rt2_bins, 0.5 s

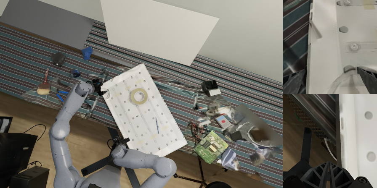R 278 20 29, 33 18 -93, 72 -69 12, 0. L 610 291 26, 39 -37 -85, -68 -74 1, 77. Camera 481 -78 1415, 13 5 -99, 34 -94 0

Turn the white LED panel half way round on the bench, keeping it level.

0 128 128 127 128 128 128 255 128 128 121 128 128 128 0
